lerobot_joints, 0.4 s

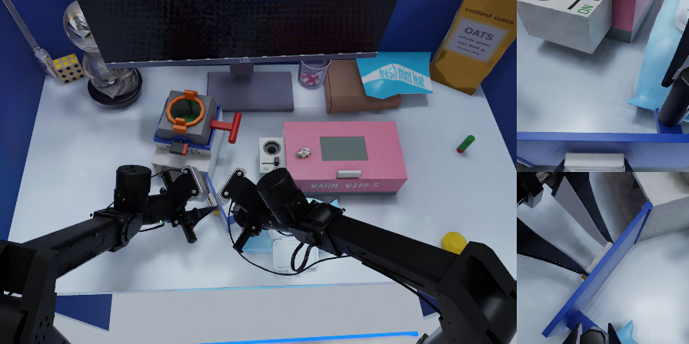R joints 44 98 60 -5 -8 -11, 324 28 80, 40 59 -70, 83 -56 0, 17. L joints -12 102 46 11 43 35, 357 90 48, 32 -80 -50, -93 -37 -1, 33. Camera 7 20 851, 46 -5 -89, -6 -100 2
{"right_j1.pos": 44.2, "right_j2.pos": 98.0, "right_j3.pos": 59.6, "right_j4.pos": -4.9, "right_j5.pos": -8.4, "right_j6.pos": -10.6, "right_grip.pos": 19, "left_j1.pos": -12.3, "left_j2.pos": 101.6, "left_j3.pos": 46.1, "left_j4.pos": 11.4, "left_j5.pos": 43.4, "left_j6.pos": 35.1, "left_grip.pos": 38}

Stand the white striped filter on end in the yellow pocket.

{"right_j1.pos": 44.2, "right_j2.pos": 98.0, "right_j3.pos": 59.6, "right_j4.pos": -4.9, "right_j5.pos": -8.4, "right_j6.pos": -10.6, "right_grip.pos": 2, "left_j1.pos": -12.3, "left_j2.pos": 101.6, "left_j3.pos": 45.8, "left_j4.pos": 11.8, "left_j5.pos": 43.6, "left_j6.pos": 35.1, "left_grip.pos": 27}
